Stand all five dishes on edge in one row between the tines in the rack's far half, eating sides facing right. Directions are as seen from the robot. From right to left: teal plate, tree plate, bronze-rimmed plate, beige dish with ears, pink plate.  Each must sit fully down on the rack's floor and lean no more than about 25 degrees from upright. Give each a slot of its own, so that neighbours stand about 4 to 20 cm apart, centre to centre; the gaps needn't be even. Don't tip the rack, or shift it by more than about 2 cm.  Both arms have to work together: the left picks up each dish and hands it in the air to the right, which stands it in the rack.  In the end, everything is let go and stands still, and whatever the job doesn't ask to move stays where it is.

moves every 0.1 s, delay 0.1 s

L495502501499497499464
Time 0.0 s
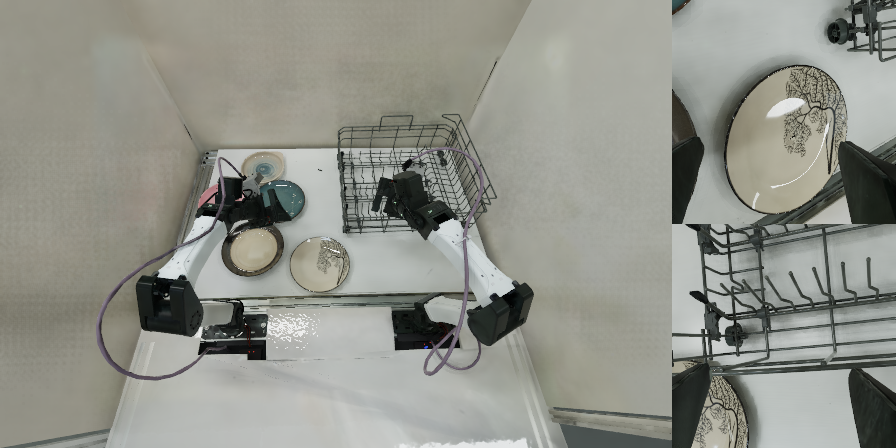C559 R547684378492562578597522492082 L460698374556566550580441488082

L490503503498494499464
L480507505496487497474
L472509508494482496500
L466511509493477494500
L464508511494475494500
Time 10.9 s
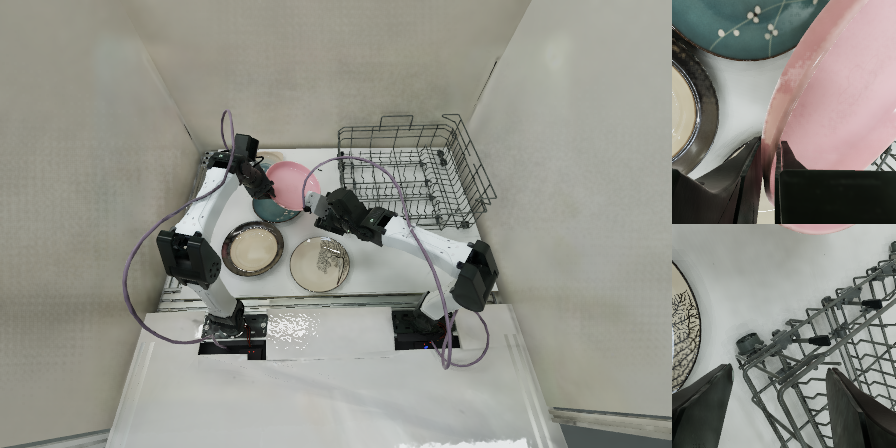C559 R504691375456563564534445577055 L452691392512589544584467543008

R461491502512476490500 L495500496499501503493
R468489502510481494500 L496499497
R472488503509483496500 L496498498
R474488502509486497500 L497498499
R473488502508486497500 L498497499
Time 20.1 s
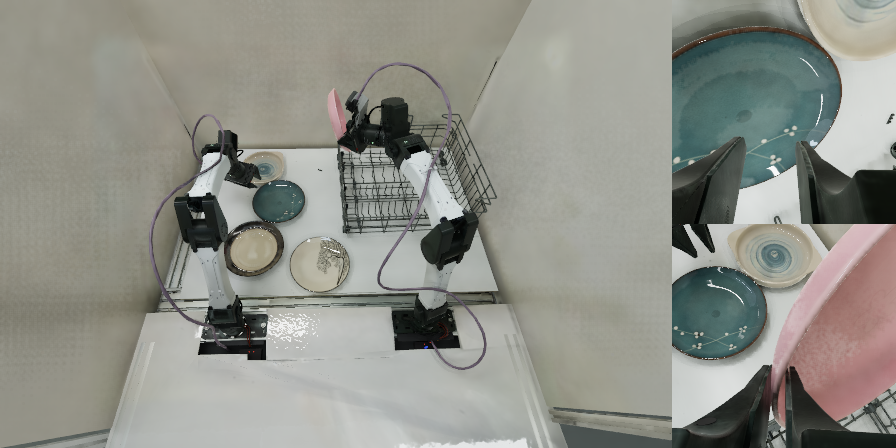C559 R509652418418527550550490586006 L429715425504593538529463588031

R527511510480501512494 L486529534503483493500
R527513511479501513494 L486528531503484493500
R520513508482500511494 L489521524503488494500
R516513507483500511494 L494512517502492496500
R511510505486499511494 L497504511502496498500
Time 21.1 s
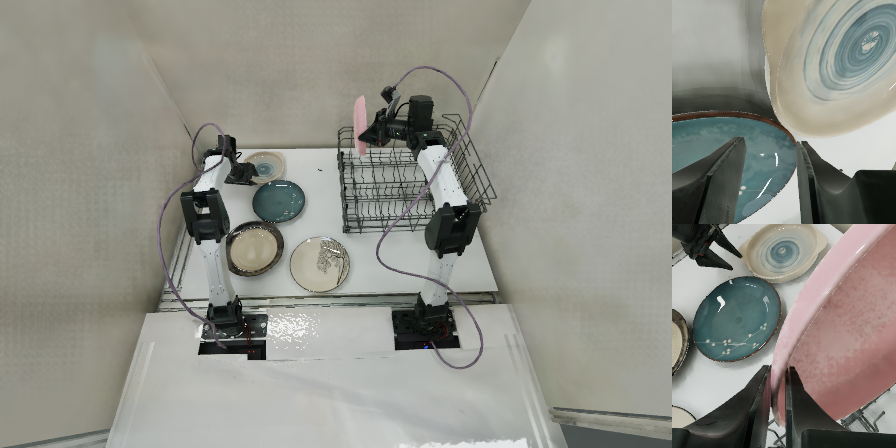C559 R526659429417524550555528578006 L424725437503591541508459591031

R503510501492498505494 L500505499
R503510501493498505494 L500505498
R504509501493498505494 L499505497
R504508500493498504494 L499502498
R502507498494498503494 L499502499
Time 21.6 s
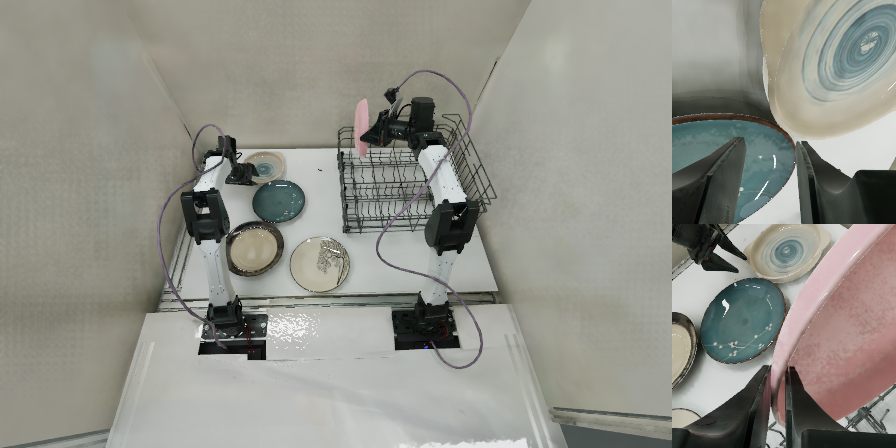C559 R528661431416523549554535576006 L424726437504591541507459591031

R500505497495498502494
R499503495497498502494
R498501494497498502494
R499501494498498502494
R499502494497497501494
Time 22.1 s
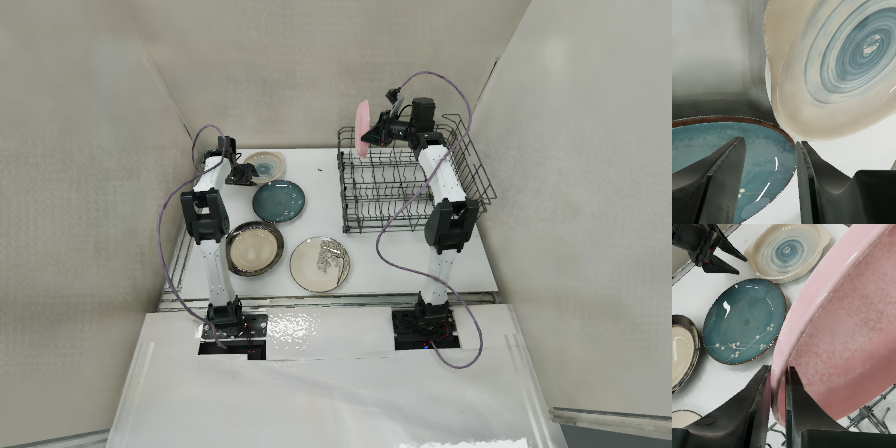C559 R528662432416522549554538575006 L424726437504591541507459591031

R499503494498498501494
R500503495
R500504496
R501503497
R501500498
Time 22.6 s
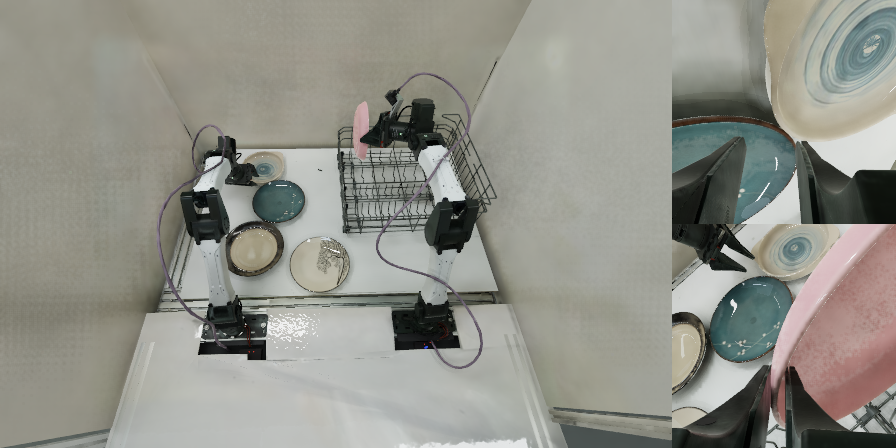C559 R528663431415522547552540575006 L424726437504591541507459591031

R501497498
R501496498
R500496498
R500496498
R500495498
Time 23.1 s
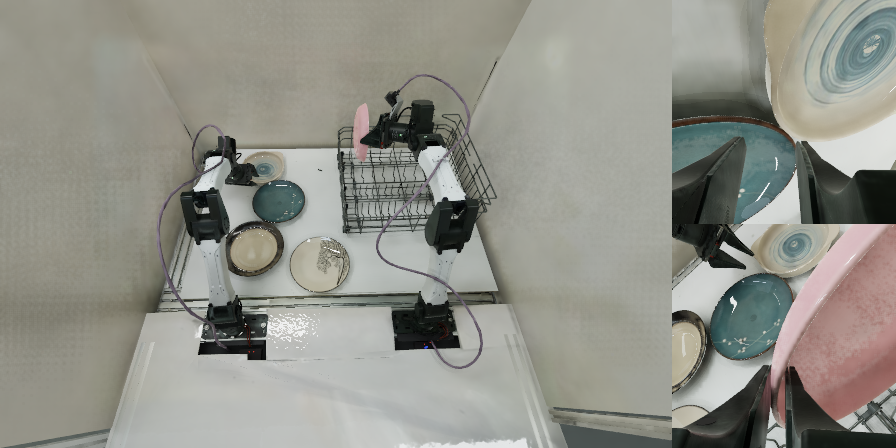C559 R528664431415523547552541575006 L424726437504591541507459591031

R500495498
R500495498
R500496498
R500497499
hold
hold
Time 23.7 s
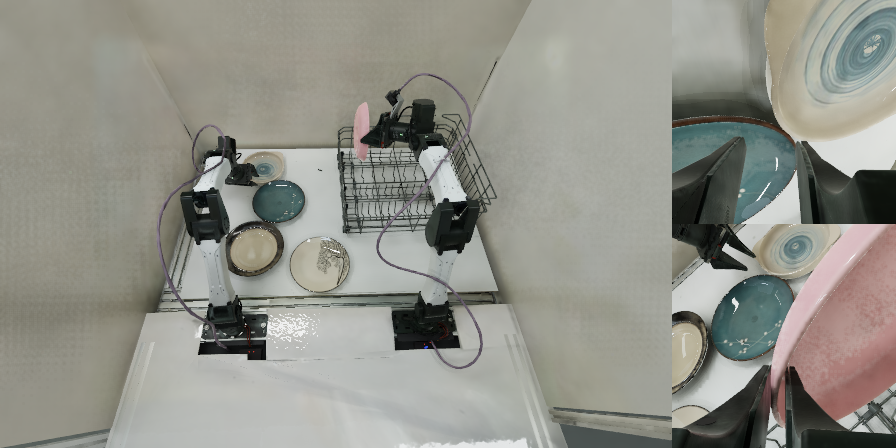C559 R528663430415522547552540575006 L424726437504591541507459591031

R500502501
R500502501
R500502501
hold
R499509502498500500494 L499500502500501501500
R498517502 L498502503500502500500
R497526502497500500494 L497504504500503500500
R497531502496500501494 L496507503500505500500
R498529503 L495509503500506500500
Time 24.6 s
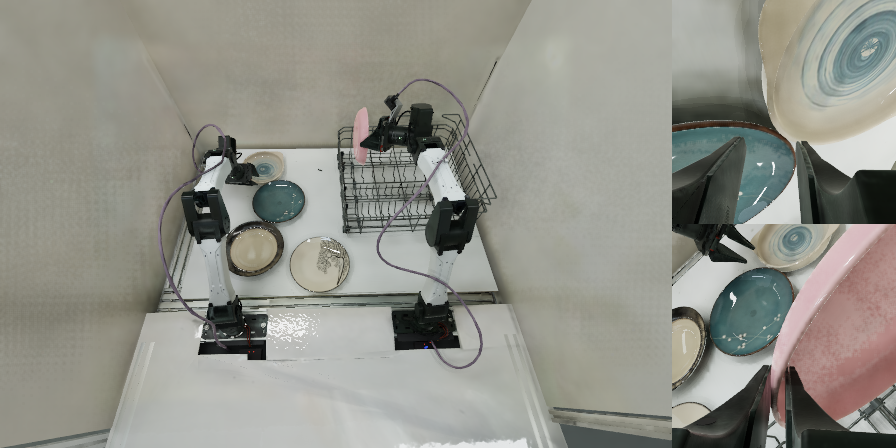C559 R528669430415524546552543574006 L423727438504591541507459591031

R499525504 L495508504501507500500
R499523504 L497509505501506500500
R500523503504500501494 L499509506501506500500
R500522503504500500494 L501509507501504500500
R500522503505500500494 L501509507502504500500
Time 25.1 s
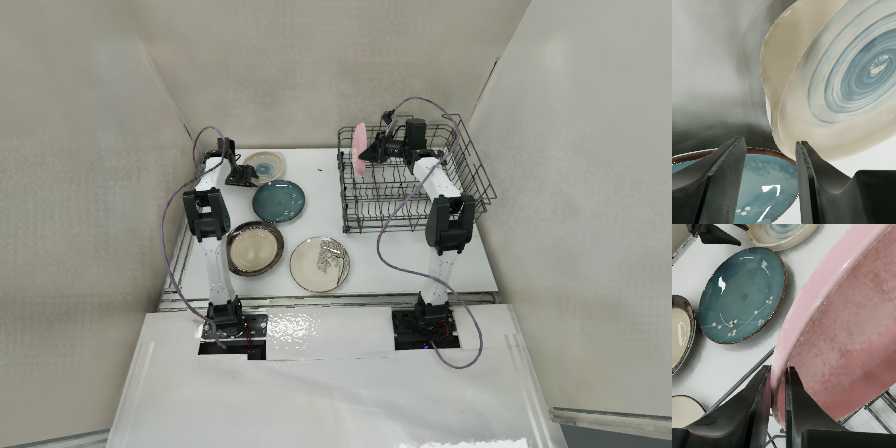C559 R528683430415526546552546571006 L422732439506592540511460591031

R498519503505499498494 L501509506502503500500
R497518504505499496494 L501507507502503500500
R496514504505499495494 L501506508502502500500
R496516505505500493494 L501507508502502500494
R495519505503500492494 L501505507503502500494
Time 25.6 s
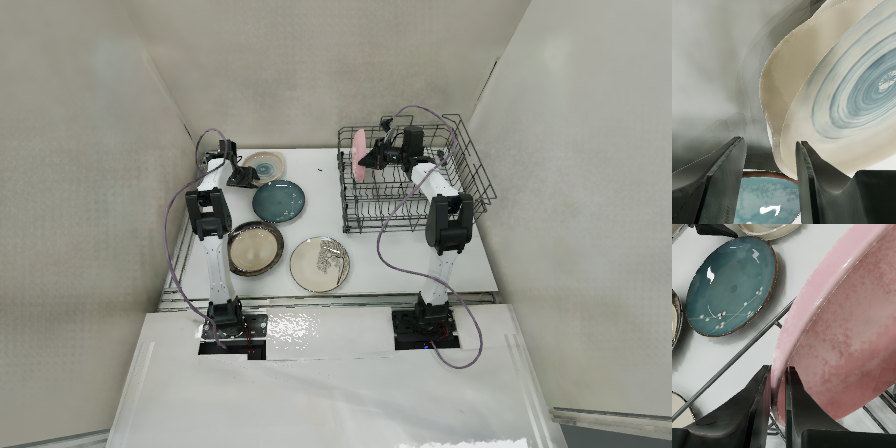C559 R528689430415526546553544572006 L422736440506592538512461591030

R493521504502500491494 L501504507503502500495
R493520503501500492494 L501501507503502500500
R494521502500500492494 L502504507503502500500
R494521503500500491494 L502505507503502500500
R494522503499500491494 L502505508503502500500
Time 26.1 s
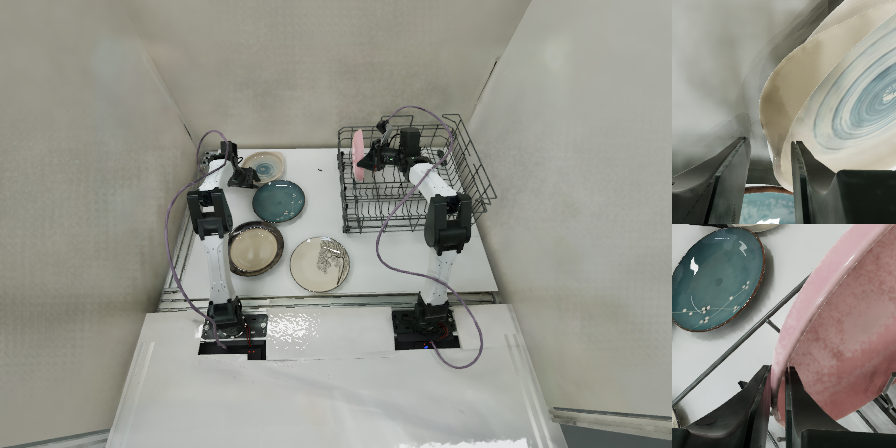C559 R527691430417530547556538574006 L422738441506592538512461591025

R494521504499500491494 L501503507503502500500
R496517505499500493494 L501502506502502500500
R497514506500500495494 L501499506503502500500
R498512507500500496494 L501498505503502500500
R498512507500501496494 L501499503
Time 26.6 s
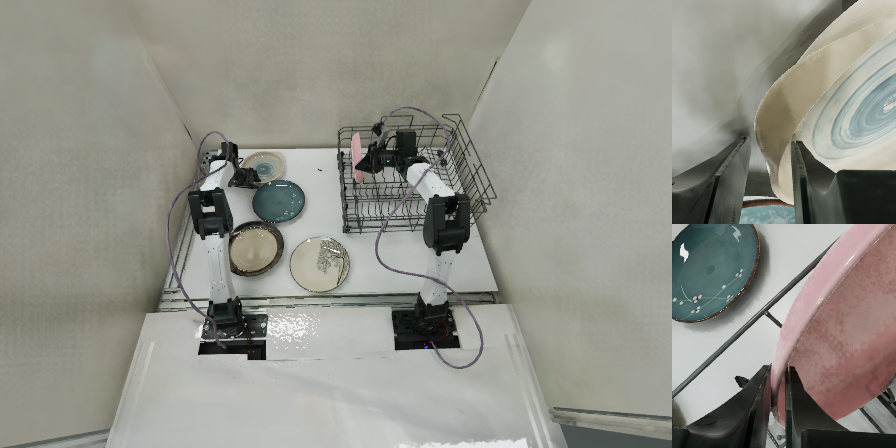C559 R526693429418534546557536574006 L422739442506592539512461591025

R498512507500501496494 L501499503
R498512507500501496494 L501499503
R499511507500500497494
R500510505
R499506501
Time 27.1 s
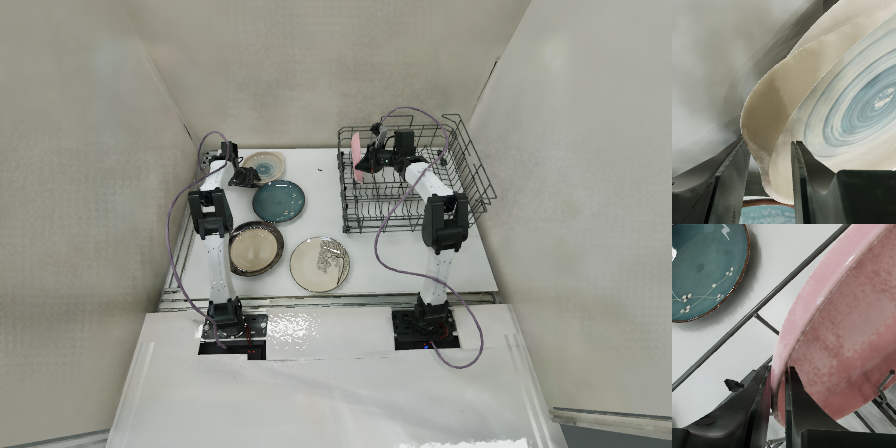C559 R525695431420537547559533573006 L422739443507591541513458590025

hold
R499499498 L500501498
R499499498 L500501498
R499499498 L500502498
R499499498 L500501498
R499499498
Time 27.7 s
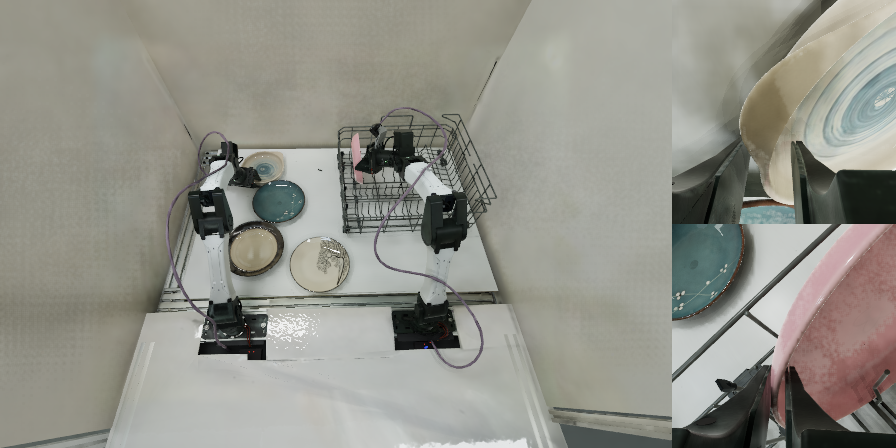C559 R526696431420537547559533574006 L422739443507591541513458590025

R499500498
R499500498
R499500498
R499500498
R499500499499500501519 L500499500500500500475
R499500498499500501519 L500499500500500500475
R499500499499500501517 L500498500500500500485
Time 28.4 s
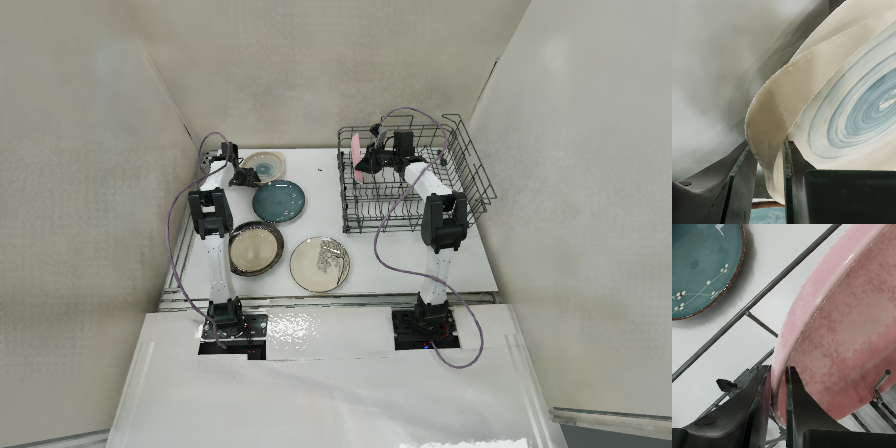C559 R525696431420537547559533574015 L422740443507591541513459590014

L500498500500500500487
L500498500500500500487
L500498500500500500487
hold
R509497496 L500490503503500500490
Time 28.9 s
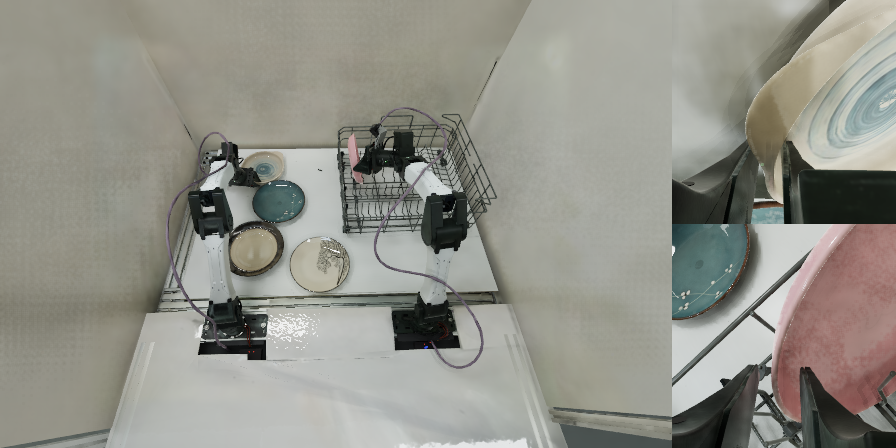C559 R525696431419537546558534574024 L422740443507591541513459590014

R517494492 L500483507507500499490
R524489484501500498500 L501469513513500499490
R528484476503498497500 L502455519519500498490
R527481476504498496500 L503451521519500498490
R515478473509494493500 L503439527523500497490
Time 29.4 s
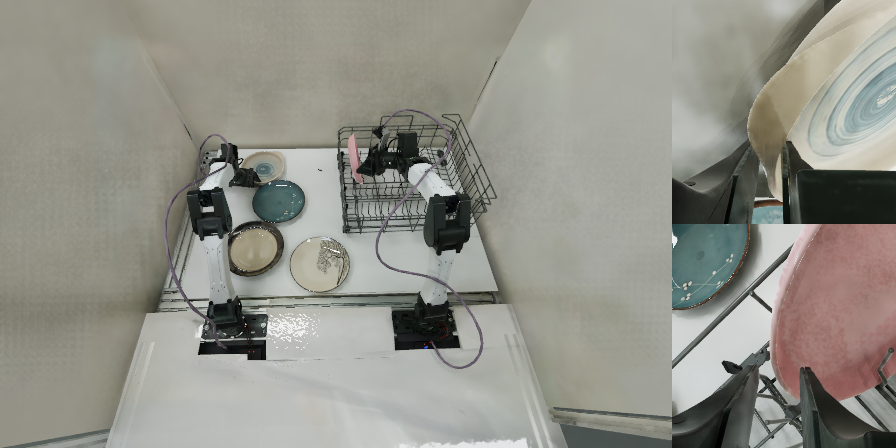C559 R529696428420538546558535573024 L422739443508590544513455589013

R503481469511491490500 L503428534528500496490
R500491473508492491500 L503429534528500496490
R499497479504494493500 L503429534527500497490
R500501486502496496500 L502431534525500497490
R501503486502497495500 L501431534525500497490
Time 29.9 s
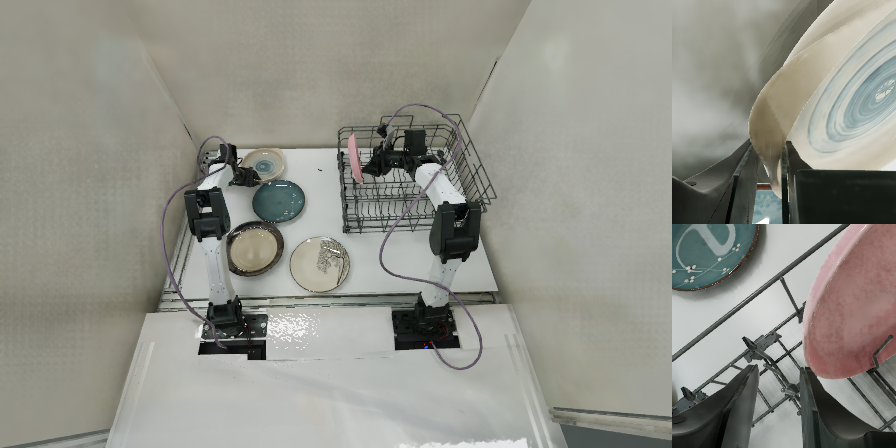C559 R531689422420538545556523580024 L423736444509586550514450585012

R496499479506494492500 L502421535528500496490
R496498480505494492500 L502423533527500496490
R497495483505495494500 L501425532526500497490
R501495489504498495500 L501429530524499497490
R501495485506497493500 L501421532527499497490
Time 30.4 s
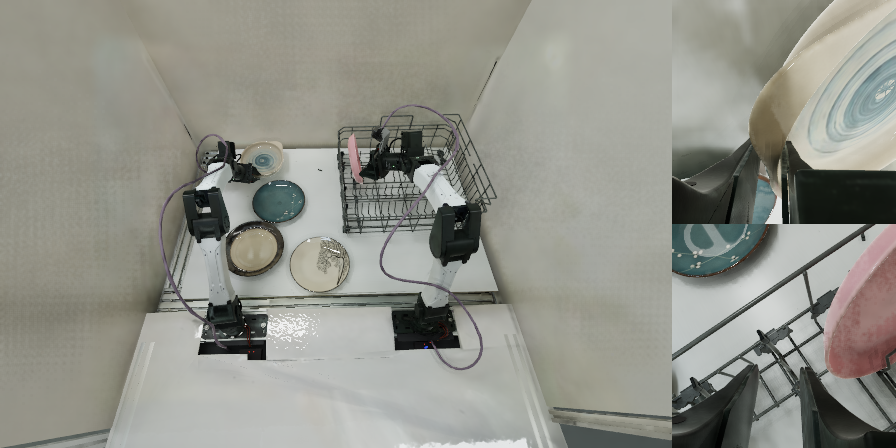C559 R529689419419540542552518584024 L424731447510583556513444582012

R501496486505497493500 L501425530525500497490
R501496486504498494500 L501427529524500497490
R502497489503499495500 L501430527523500497490
R504500492502500496500 L501432526523500497490
R505502493501500496500 L500433526522500497490
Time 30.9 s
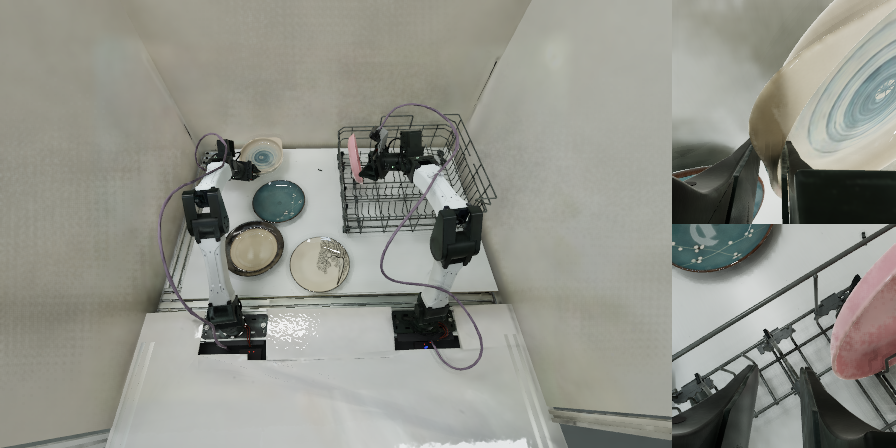C559 R528687417419541541550513586024 L424729448510581558513441580012

R502500489502499495500 L501426528525500497490
R501499490502499495531 L501429527524500498490
R495496486505496493531 L501425521521501499490
R490495483508493491522 L502426513516502500490
R488496480509492490500 L502425510514502501490
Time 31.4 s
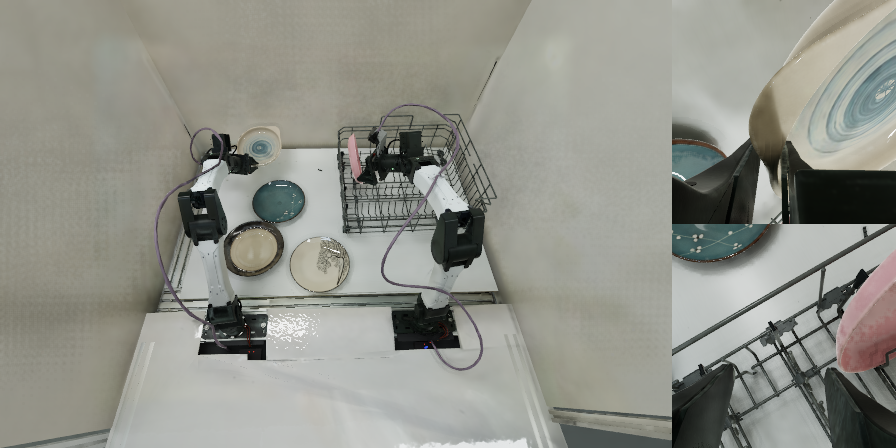C559 R528686414420544541549507587054 L424717450512575565511434574012

R485495479511491488500 L507426497510506504490
R485496479511490487500 L512429485509511507490
R487497482511491488500 L515438479507513508490
R486499483510492487500 L519450472505515510490
R485499485511492487500 L523464468502516510490
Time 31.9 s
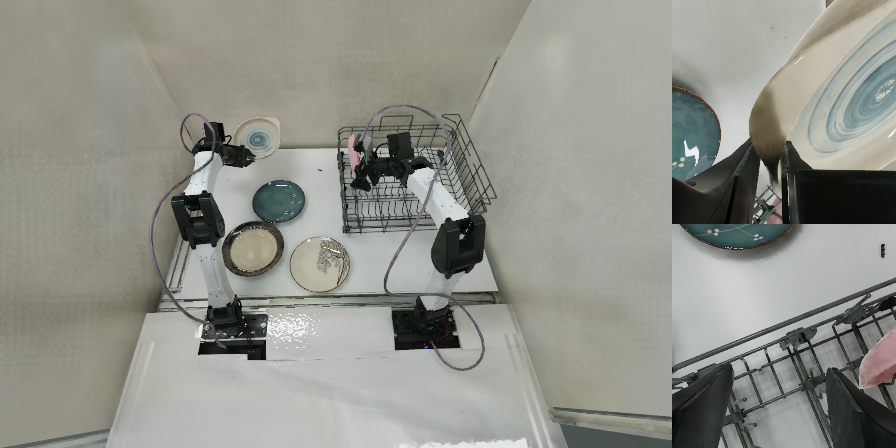C559 R520684406421549536537491593055 L425702445513575565517433573012

R485497485511492487500 L527475466500517511490
R484497486511492488500 L529485462498518511490
R484496488512492488500 L528491460497517511490
R484494489513492488500 L525494459496516511490
R483494489514492488500 L522494458497516511490
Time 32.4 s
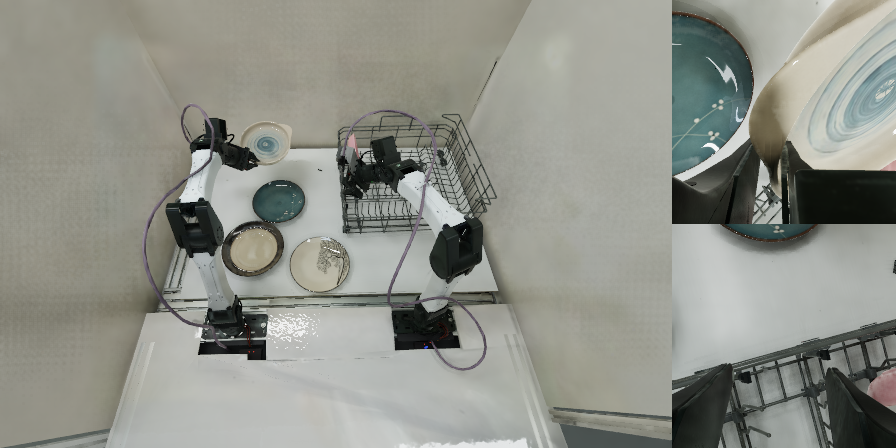C559 R512685399424557532523476594055 L434694430517579559536439571012

R484493490514492488500 L521493459497516512490
R485492491514493489500 L520493459498516512490
R486494492514492489500 L520495459497515512490
R486495492514492489500 L520498458497515512490
R487495493514492489500 L519500458496515512490
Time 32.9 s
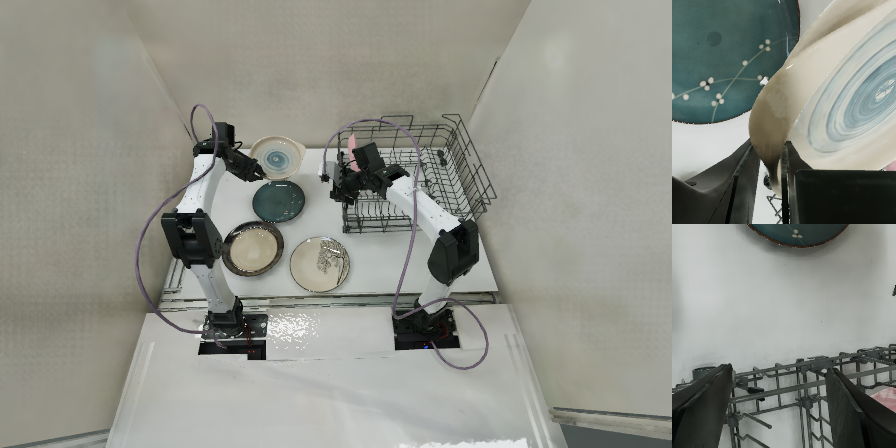C559 R504686393429563530506462592055 L441692413518585550554449566012

R487497492514492489500 L519504458495515513490
R488499492514492489500 L518507459494515513490
R489500493514492489500 L517510461494514513490
R489504491515491487500 L515514463494514512490
R489508490514490487500 L512515467494512512490
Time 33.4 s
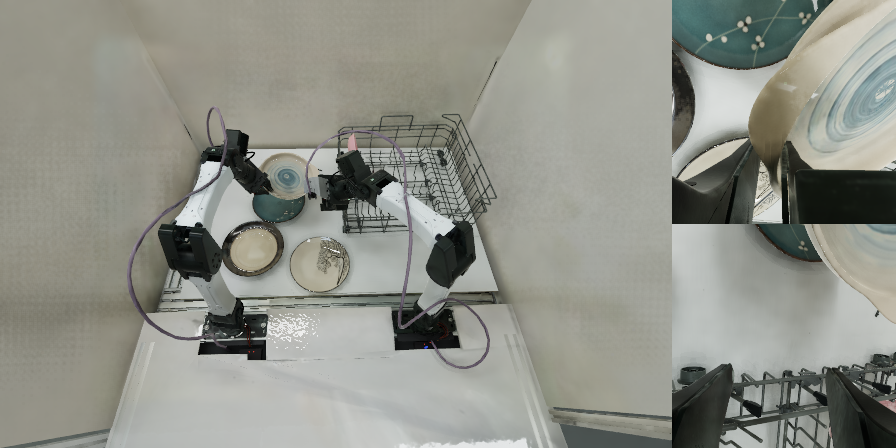C559 R497687388433568531489450586055 L449692397516590541571460558012

R492509491512492488500 L508514476496509510490
R494510492511493488500 L503510487498506507490
R495510494510494489500 L500507495499503505490
R495510495509494490500 L498505500500502504490
R495510495508495491500 L498505501500502503490
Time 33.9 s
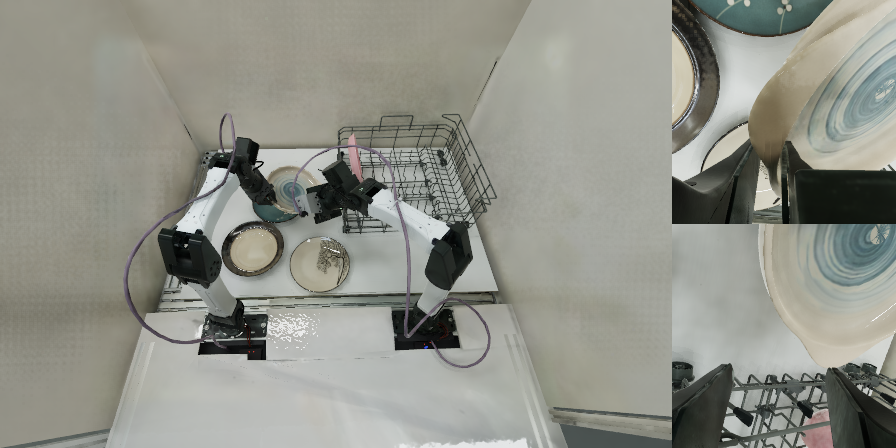C559 R492689383439572533472441576055 L452694389513592536578468554012

R498509498506497493500 L499504501500502503490
R499509499505498494500 L499504501500502503490
R498509500505498494500 L500504501
R496509499505497494500 L501504501
R494509498505497494500 L501504501
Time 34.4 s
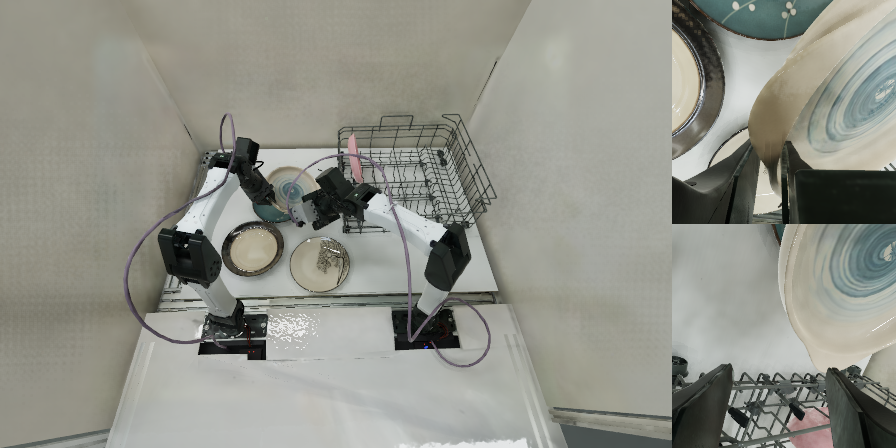C559 R490691381442574534463439570055 L452694389512593536579470553012

R495509498504497495500 L501504501
R498510501503499496500 L501503501
R500510503501500497500 L501503501
R500509504 L501502502
R499507504 L501502502
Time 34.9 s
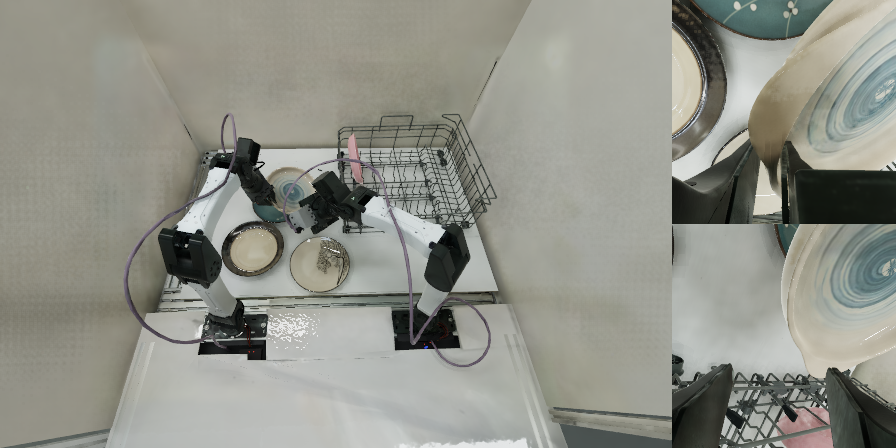C559 R489691379444575535459438566055 L452695389511593536580470552012

R499507504 L500502502
R499507504 L500502502
R499507503 L500502502
R499507503 L500502502
R499505502 L500502502
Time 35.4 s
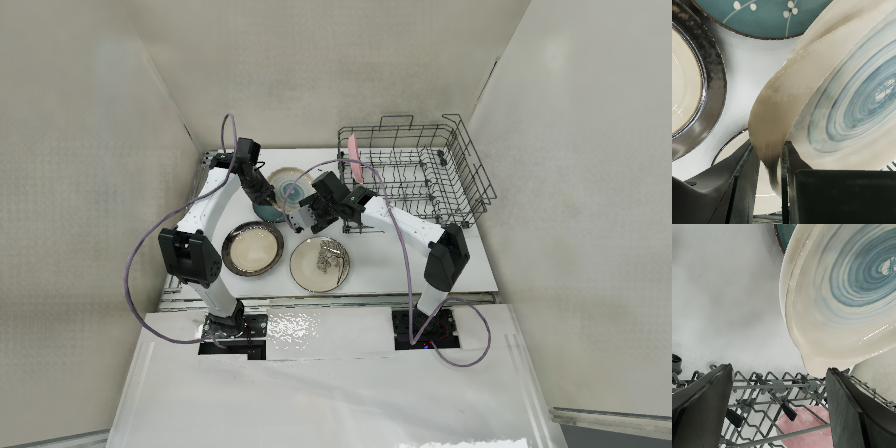C559 R489692380444575536458438566055 L452695389511593536580470552012

R500503501
hold
hold
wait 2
R497505503502498499500
R495509506504497499500
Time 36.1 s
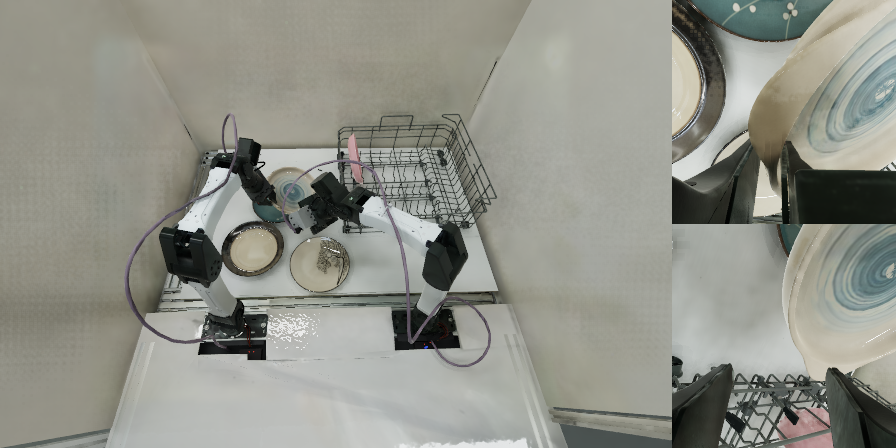C559 R488693380445575535458438566055 L452695389511593536580470552012

R490516510505495498500
R487520512506495498500
R485520513505496499500
R486516512504497500500
R487510510504498501500
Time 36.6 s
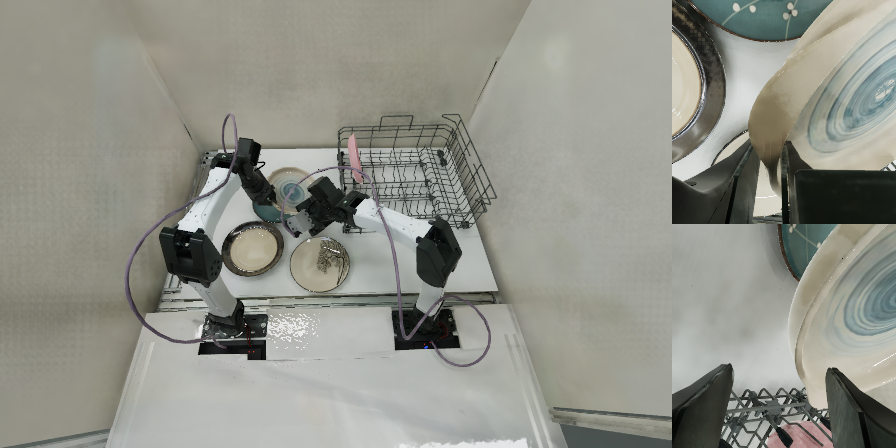C559 R485701383445576536453437562055 L452695389511593536580470552012

R490504507503498501500
R491503506502499501481
R492504504501499501481
R491505504501500501486
R491504504
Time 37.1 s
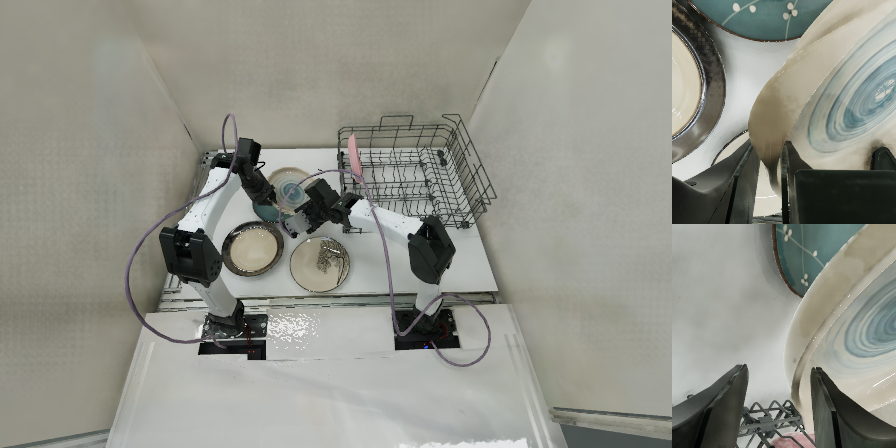C559 R483704385445575536452436560037 L452695389511593536580470552012

R491503504
R491502504
R492502503
R493501501 L502499498
R495501500 L503499498
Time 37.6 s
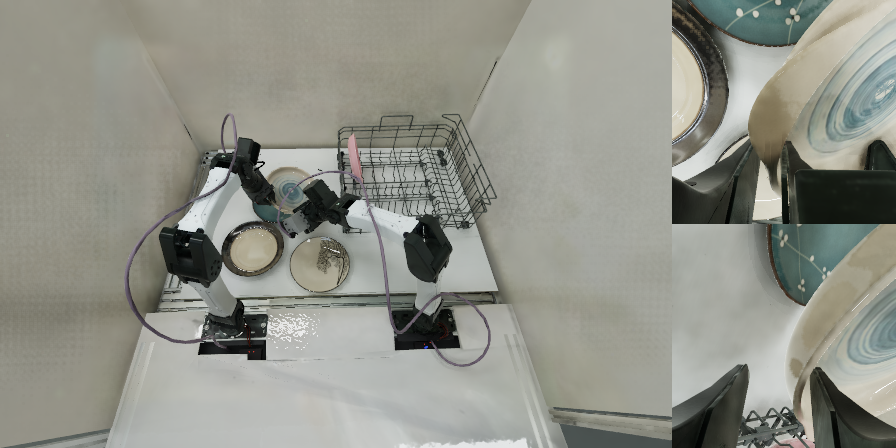C559 R481706387444574537453435559036 L451695390510593536580471553012

R495500500 L504499498
R495500500 L503499498
R495500500 L503499498
R496500500 L503499497
R496500500 L503499498
R497500500 L504499497
